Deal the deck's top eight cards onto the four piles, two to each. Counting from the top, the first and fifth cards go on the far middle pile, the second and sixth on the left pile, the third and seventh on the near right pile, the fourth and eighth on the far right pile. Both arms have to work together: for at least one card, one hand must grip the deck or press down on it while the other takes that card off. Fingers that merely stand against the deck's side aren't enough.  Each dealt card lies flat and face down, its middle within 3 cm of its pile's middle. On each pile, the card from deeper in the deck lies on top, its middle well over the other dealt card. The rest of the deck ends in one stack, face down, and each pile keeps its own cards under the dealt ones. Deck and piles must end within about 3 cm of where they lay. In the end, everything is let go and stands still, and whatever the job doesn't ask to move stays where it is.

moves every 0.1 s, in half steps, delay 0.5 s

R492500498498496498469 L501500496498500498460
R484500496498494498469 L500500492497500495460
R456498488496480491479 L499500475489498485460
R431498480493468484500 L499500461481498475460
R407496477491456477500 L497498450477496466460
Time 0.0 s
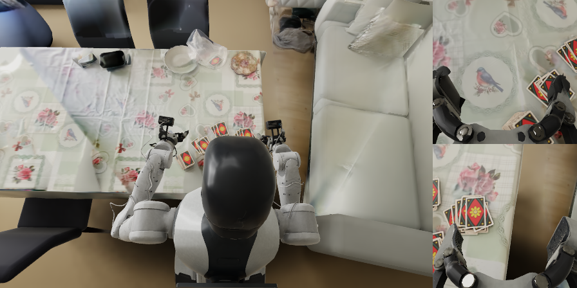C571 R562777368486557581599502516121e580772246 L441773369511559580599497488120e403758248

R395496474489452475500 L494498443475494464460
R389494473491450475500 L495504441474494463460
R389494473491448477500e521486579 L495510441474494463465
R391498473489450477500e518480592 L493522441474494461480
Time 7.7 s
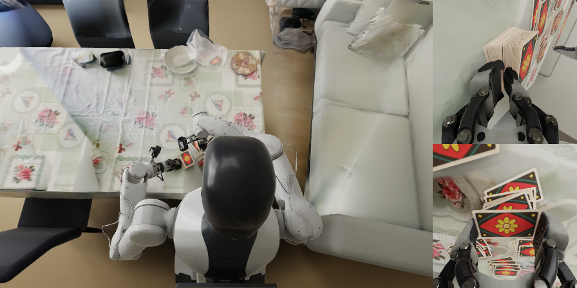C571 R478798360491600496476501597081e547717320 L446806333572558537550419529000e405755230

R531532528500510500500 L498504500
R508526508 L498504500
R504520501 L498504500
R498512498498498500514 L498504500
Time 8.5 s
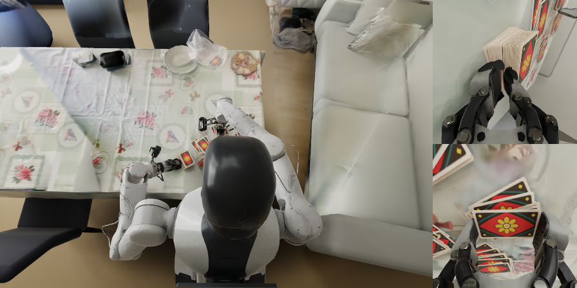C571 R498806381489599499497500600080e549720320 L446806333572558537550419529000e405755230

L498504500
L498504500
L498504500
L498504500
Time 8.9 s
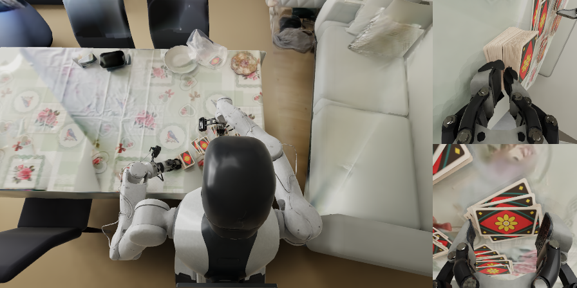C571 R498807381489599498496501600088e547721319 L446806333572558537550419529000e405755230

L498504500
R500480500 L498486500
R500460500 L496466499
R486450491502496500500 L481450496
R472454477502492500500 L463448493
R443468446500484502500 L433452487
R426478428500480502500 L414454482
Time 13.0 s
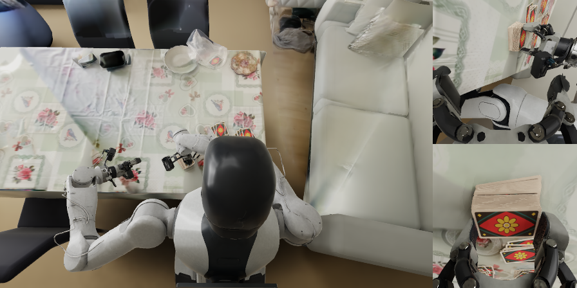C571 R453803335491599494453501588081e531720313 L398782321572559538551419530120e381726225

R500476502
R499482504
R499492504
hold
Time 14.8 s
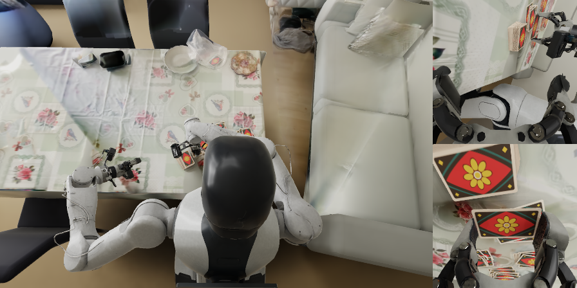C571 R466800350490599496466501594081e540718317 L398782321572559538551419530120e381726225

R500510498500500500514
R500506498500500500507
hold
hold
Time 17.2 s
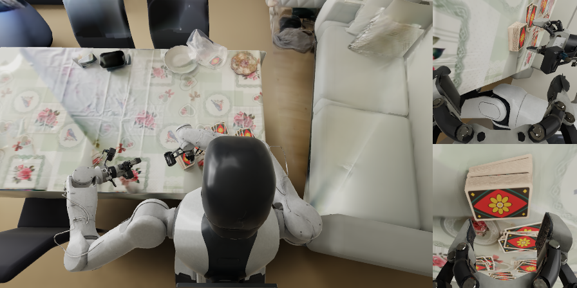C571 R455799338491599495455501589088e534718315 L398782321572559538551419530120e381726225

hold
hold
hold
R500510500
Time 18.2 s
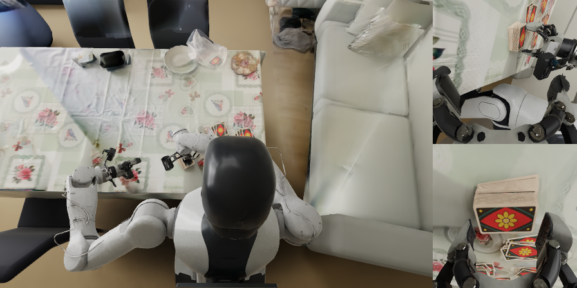C571 R453801335491599494453500588088e531720313 L398782321572559538551419530120e381726225

R500500498500498500495
R500500500500500500495
R500500500500500498495
R500500500500500498495
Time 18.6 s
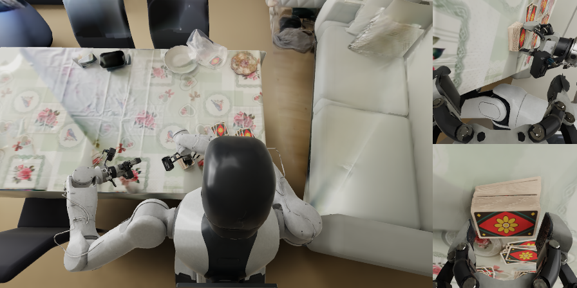C571 R453803335491599494453501588088e530721313 L398782321572559538551419530120e381726225

R498500498500500500495
R500500500500500500495
R500500500500500500495
R502494500500500500509
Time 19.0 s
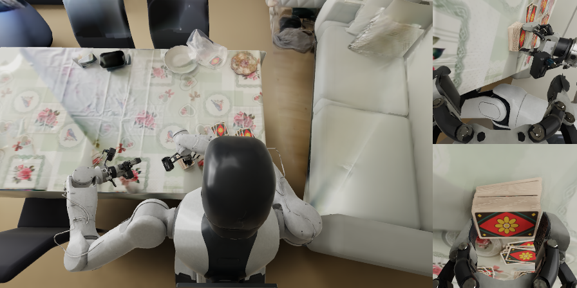C571 R453803335491599495453501588082e530721313 L398782321572559538551419530120e381726225

R500488502
R500480502
R500474502
R500482502
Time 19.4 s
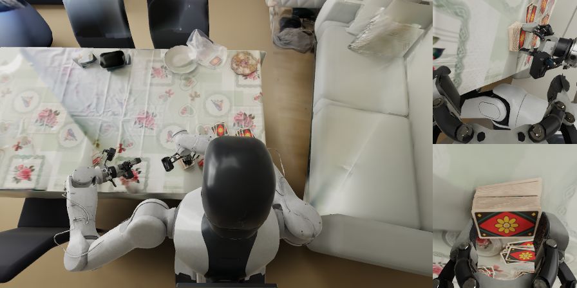C571 R452803335491599494452501588081e530721313 L398782321572559538551419530120e381726225

R497492503
hold
hold
hold
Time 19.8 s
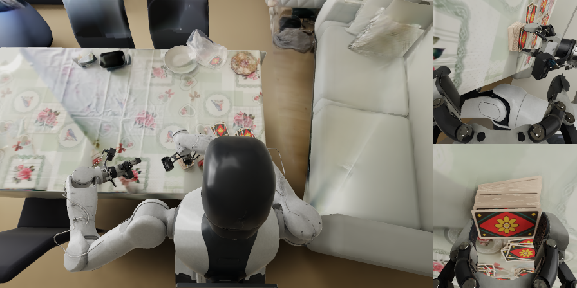C571 R453801335492599494452501588081e531720313 L398782321572559538551419530120e381726225

hold
R508492502500502500507
R516488502
R552488508500510500500
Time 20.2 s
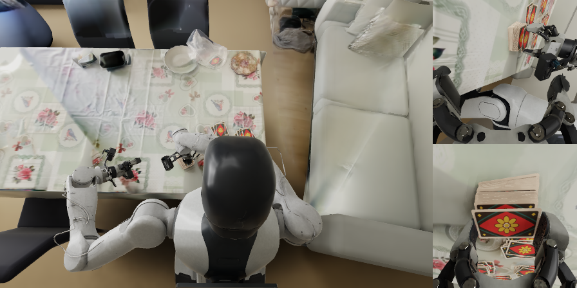C571 R453800335491599494453501588081e531719314 L398782321572559538551419530120e381726225

R582490509500516500500
R614494514500522500500
R624494512500524500500
R630498513500524500500e629478517
R631500511500524500500e626476506
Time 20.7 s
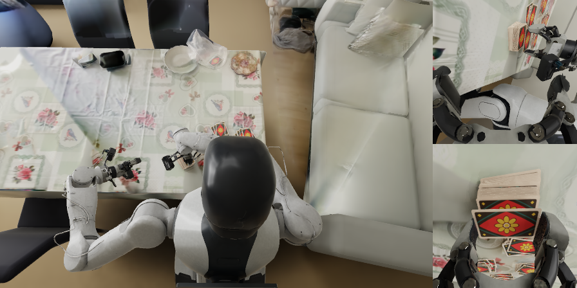C571 R456798335491599494455501589081e538718316 L398782321572559538551419530120e381726225

R633510512500524498500
R629516509500524500500
R613524507500520500500
R597528508500518500500
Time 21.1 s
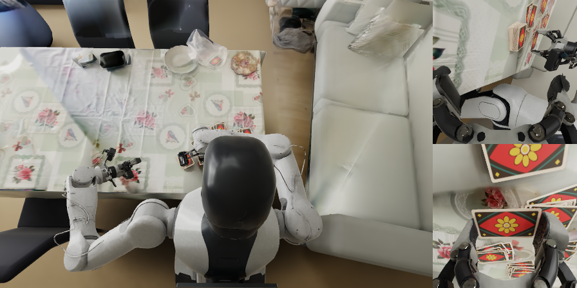C571 R480797338490599496471501596081e560717321 L398782321572559538551419530120e381726225

R565530503498512500500
R546530498498508500500
R519524496
R511518498
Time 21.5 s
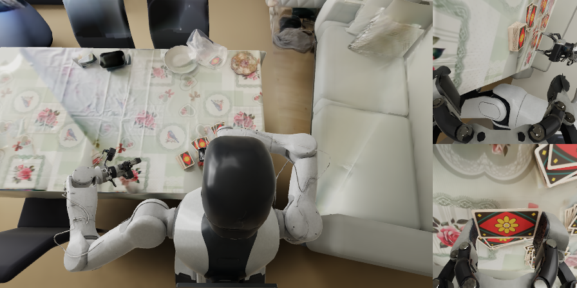C571 R502799340489599498486501599081e580715320 L398782321572559538551419530120e381726225

R502510498500500498514
R502506498500500498507
R500504498
R502504498
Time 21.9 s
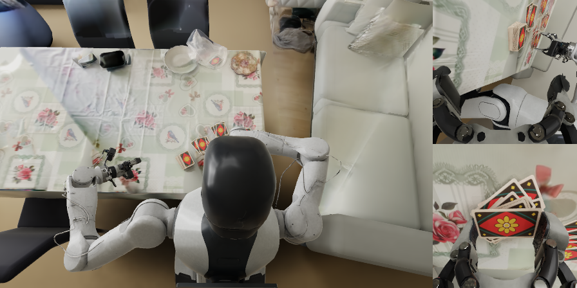C571 R514805341489599499494501600081e590716317 L398782321572559538551419530120e381726225

R502504498
hold
hold
hold
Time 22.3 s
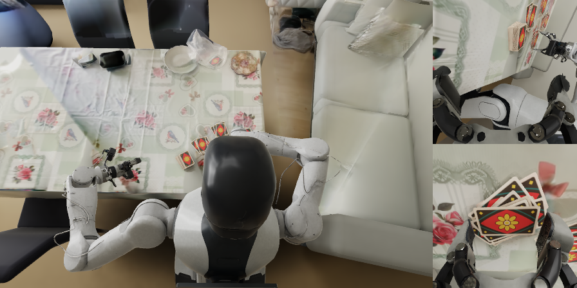C571 R514806341490599499494501600089e590717317 L398782321572559538551419530120e381726225

hold
R498482500
R498466500
R479458501500496502500
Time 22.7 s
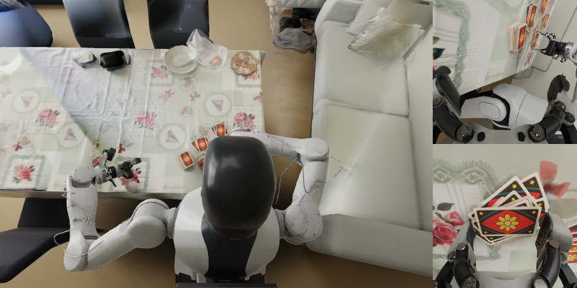C571 R514806341490599499494501600089e590716317 L398782321572559538551419530120e381726225

R461460501502492502500
R423470497502486500500
R395480492502480500500
R375488490500476502500
R374496488500476500500
R371498489500476500500
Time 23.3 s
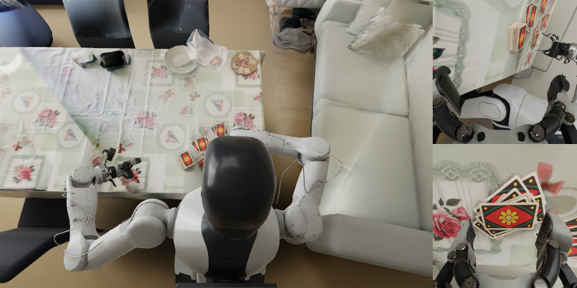C571 R512801340490599498492501600089e588715317 L398782321572559538551419530120e381726225

R372500487500474500500
R376502488500476500500
R380504487500478502500
R399506491500482502500
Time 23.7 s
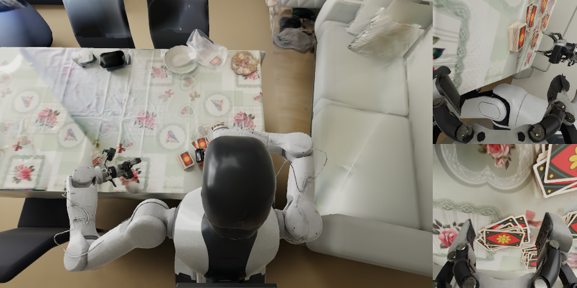C571 R492798339490599497478501598089e572715321 L398782321572559538551419530120e381726225

R419508494500486500500
R452510495500492498500
R472510496
R490508500
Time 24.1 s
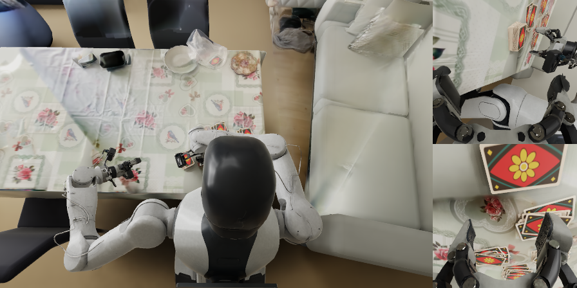C571 R467798336491599495461501592089e548716320 L398782321572559538551419530120e381726225

R496504499
hold
hold
hold
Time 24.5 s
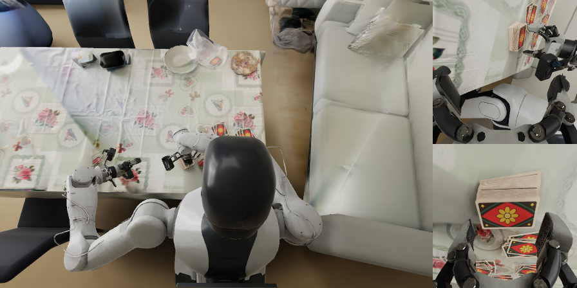C571 R453800335491599495453501588089e532718314 L398782321572559538551419530120e381726225

hold
R500510500
R500518500
R500516498
R500510498
R500504500
hold
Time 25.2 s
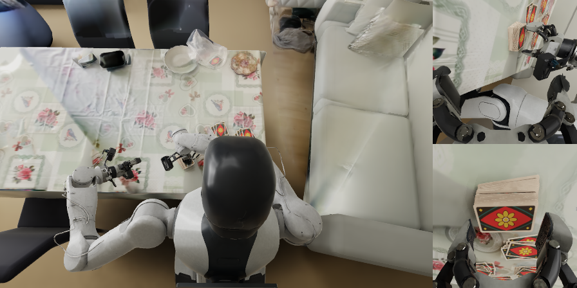C571 R452801335491599495453501588089e530718313 L398782321572559538551419530120e381726225

R500500500500498500495
R500500500500498500495
R500500500500500500495
R500500500500500500495
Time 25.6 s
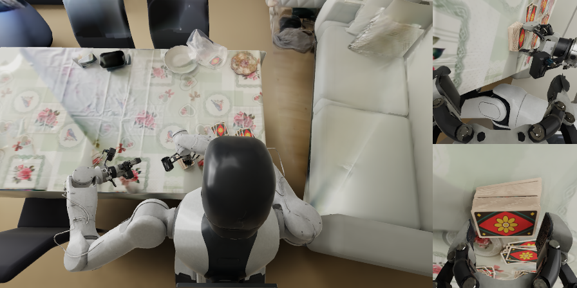C571 R452804335492599494453501588089e530720313 L398782321572559538551419530120e381726225

R500500500500500500495
R500500500500500500495
R500500500500500500495
R500500500500500500495
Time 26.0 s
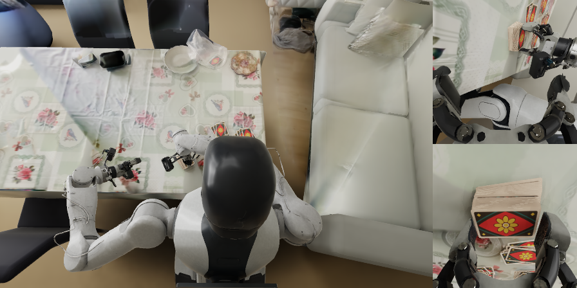C571 R452804335492599494452501588083e529720313 L398782321572559538551419530120e381726225

R500500500500500500509
R500494500
R500488500
R498480500
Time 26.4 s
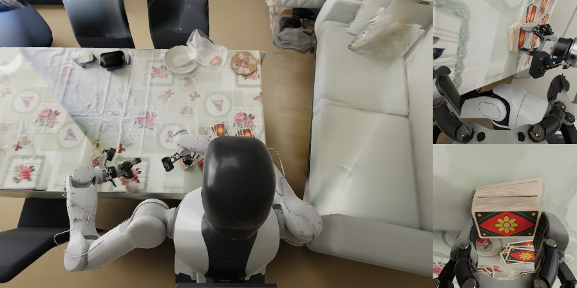C571 R452804335492599494453501588081e529720313 L398782321572559538551419530120e381726225

R500476502
R499484504
R499492504
R502496502
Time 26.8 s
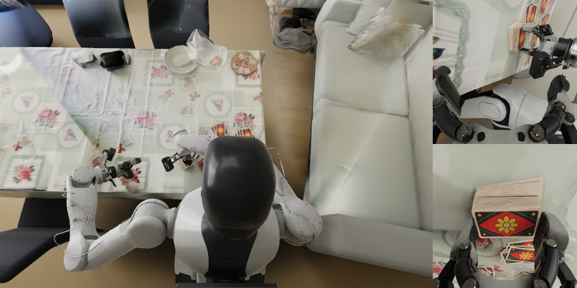C571 R452803335492600494452501588081e530719313 L398782321572559538551419530120e381726225

hold
hold
hold
hold
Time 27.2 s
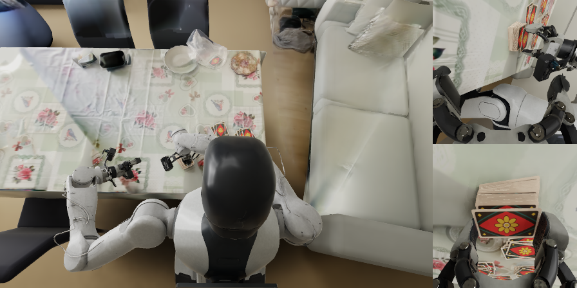C571 R452800335492600494452501588081e530718313 L398782321572559538551419530120e381726225

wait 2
R507494504500502500507
R515490507
R546488523500512500500
R574490533500518500500
R604492548500524500500
R616494551500526500500
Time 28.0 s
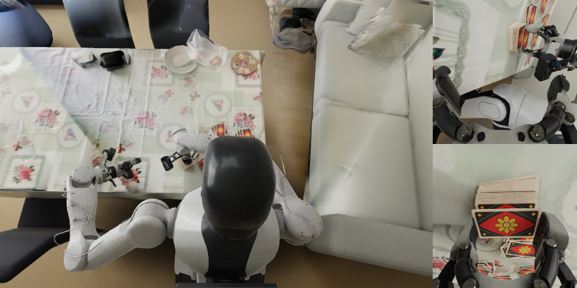C571 R453800335492599494453501588081e531718314 L398782321572559538551419530120e381726225

R623496555500528500500
R621498552500528500500
R621500552500528500500
R619500552500528500500
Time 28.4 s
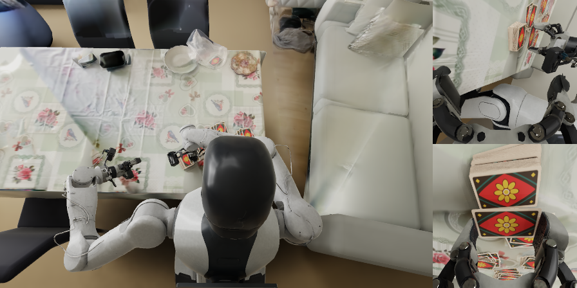C571 R466798341491599495464501593081e545716319 L398782321572559538551419530120e381726225

R619500554500530500500
R619502554500530500500
R619510552500528502500
R617516551500528502500
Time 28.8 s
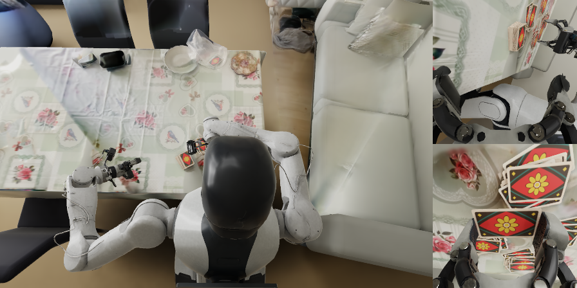C571 R488797351490599497481501598081e563715322 L398782321572559538551419530120e381726225

R605524544500524498500
R590532537500520498500
R561534522500514500500
R544532514498510500500
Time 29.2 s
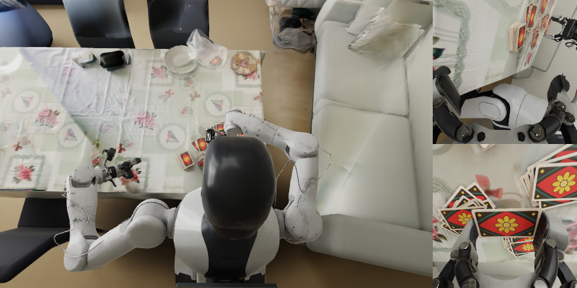C571 R514798363489599499504501600081e582714320 L398782321572559538551419530120e381726225

R518526504
R508520500
R502512498500500498514
R500508498500498498507
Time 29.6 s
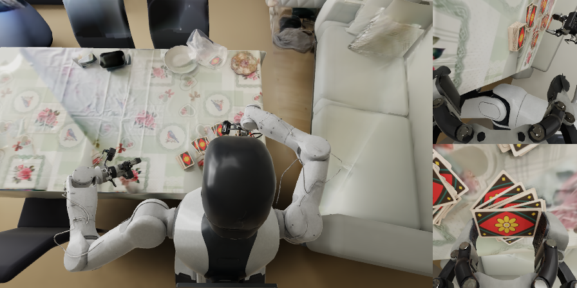C571 R532802371489599502518500598081e590715317 L398782321572559538551419530120e381726225

R498506498
R498504498
R500504498
R500504498
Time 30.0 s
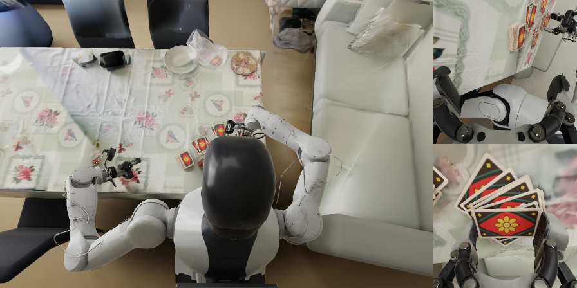C571 R534805372489599501520501598084e591716316 L398782321572559538551419530120e381726225

R500504498
hold
hold
hold
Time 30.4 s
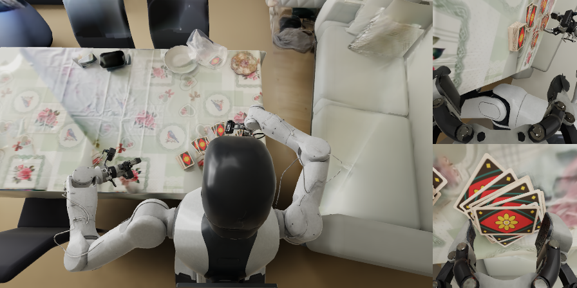C571 R534806372490599501520501598088e591716316 L398782321572559538551419530120e381726225

hold
R500484500
R498468500
R481460494502496502500
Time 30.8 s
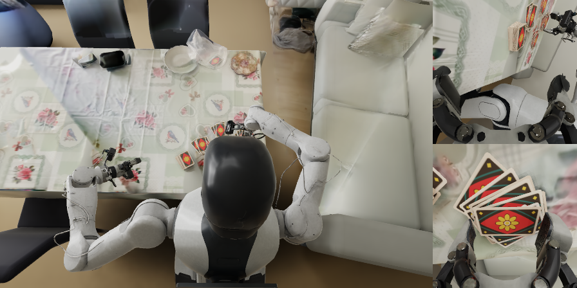C571 R534806372490599501519501598088e591716316 L398782321572559538551419530120e381726225

R464462488502492502500
R429472471500484500500
R400480461500478500500
R380488450500472502500
R381494448500472502500
R379498446500472502500
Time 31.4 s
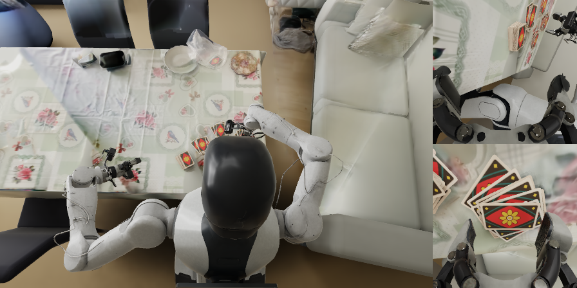C571 R531801370490599501517501599088e590714317 L398782321572559538551419530120e381726225

R379498446500472500500
R381498448502472500500
R379498448500470500500
R381500446500470500500
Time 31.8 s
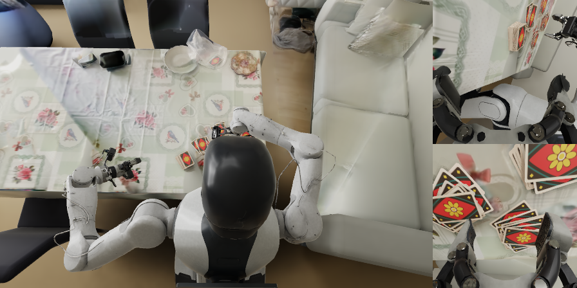C571 R510798361490599499499501600088e580714320 L398782321572559538551419530120e381726225

R381500446500472500500
R386504449500474500500
R390506450500476500500
R409508459500480500500
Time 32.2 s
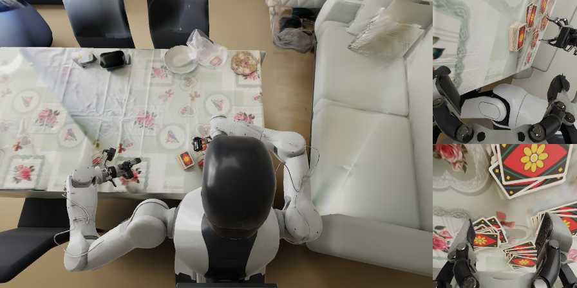C571 R486798350490599497479501598088e562715322 L398782321572559538551419530120e381726225

R426510467500484500500
R457510482500490500500
R474510488
R492508498
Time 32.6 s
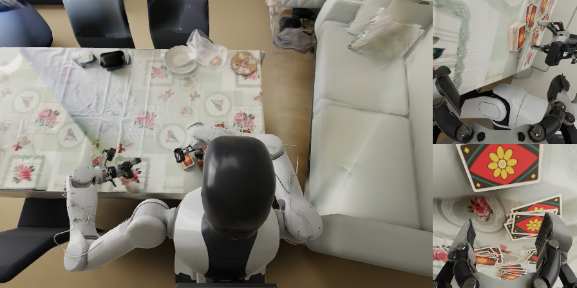C571 R466799341491599495462501593088e545716319 L398782321572559538551419530120e381726225

R496504499
hold
hold
hold
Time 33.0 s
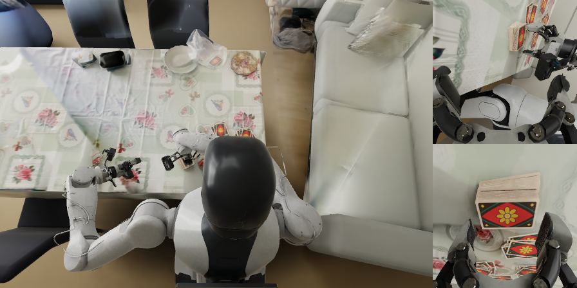C571 R453800335491599494453501588088e531718314 L398782321572559538551419530120e381726225

hold
R500510500
R500518500
R500518498
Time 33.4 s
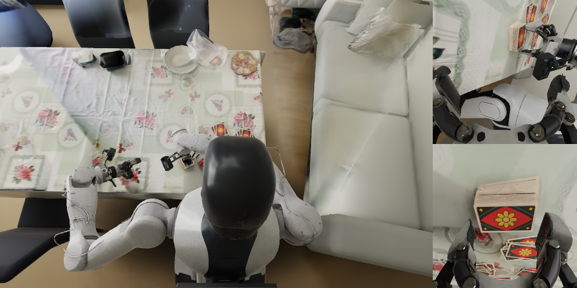C571 R452801335491599494453501588088e530719313 L398782321572559538551419530120e381726225

R500510498
hold
hold
R500500500500500500495
R500500500500500500495
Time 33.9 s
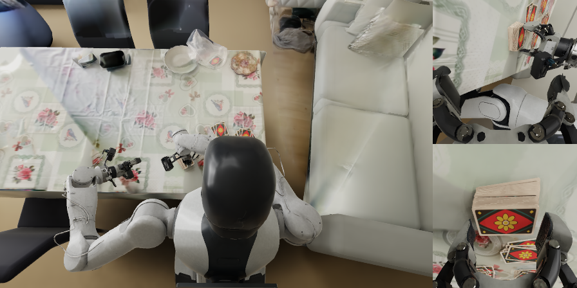C571 R452803335491599494453501588088e529719313 L398782321572559538551419530120e381726225

R500500502500500500495
R500500500500500500495
R500500500500500500495
R500500500500500500495
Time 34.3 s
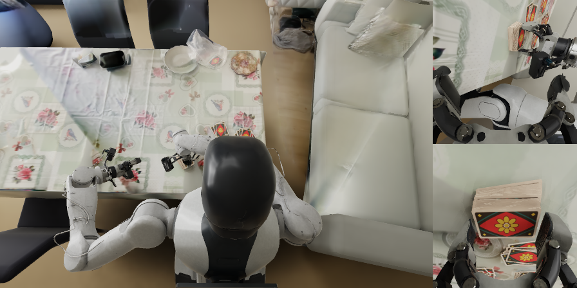C571 R452804335491599494453501588087e529720312 L398782321572559538551419530120e381726225

R502500500500500500495
R502500500500500500495
R502494500500500500509
R500488502
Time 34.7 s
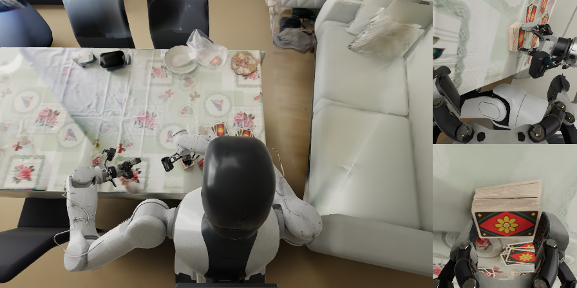C571 R452804335491599494453501588081e529720312 L398782321572559538551419530120e381726225

R500480502
R498476502
R498482502
R498492502
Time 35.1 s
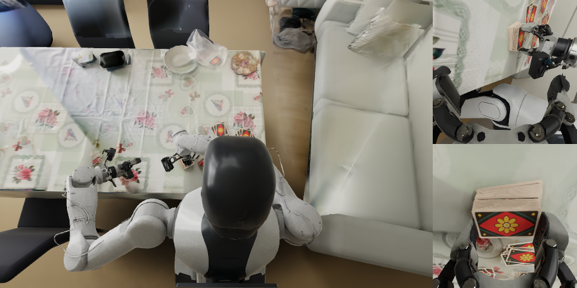C571 R452804334491599494453501588081e529720312 L398782321572559538551419530120e381726225

hold
hold
R506492508500502500507
R511486513500506500500
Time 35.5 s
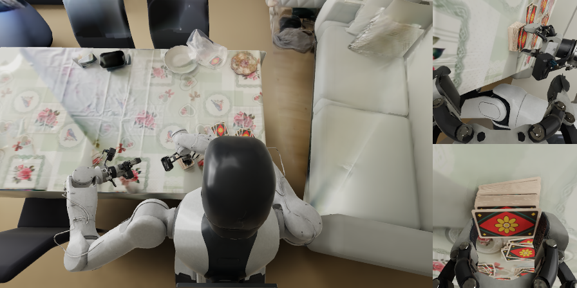C571 R452801335491599494453501588081e530719313 L398782321572559538551419530120e381726225

R538482539500516500500
R560484561500524500500
R583488587502532500500
R590492592500536500500
R597496598500538500500
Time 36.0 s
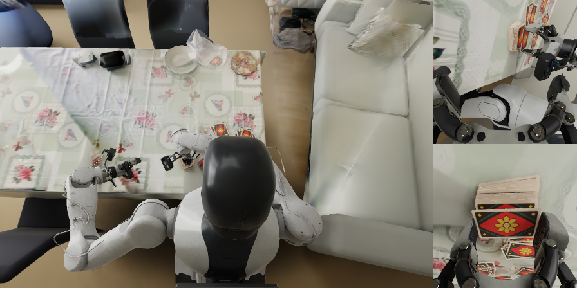C571 R453800335492599494454501589081e531718314 L398782321572559538551419530120e381726225

R596498600502540500500
R595508598502540502500
R593514595500538502500
R584522583498532500500
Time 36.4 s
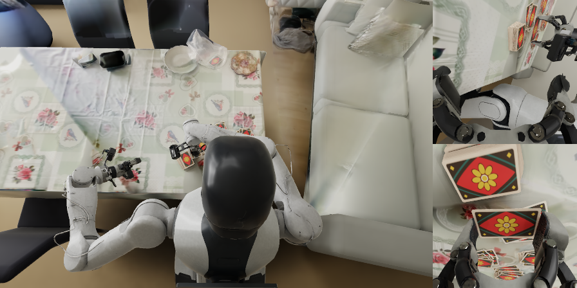C571 R465798348491599496470501595081e541716318 L398782321572559538551419530120e381726225

R568528569500528500500
R546530543500520500500
R529530525500512500500
R510522510
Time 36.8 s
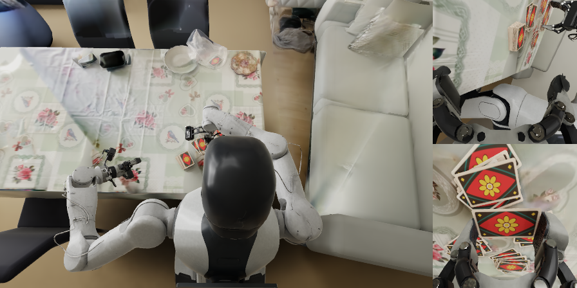C571 R485799368490599499497500600081e551716321 L398782321572559538551419530120e381726225

R503516503
R498510500500500500514
R500506498498500500507
hold
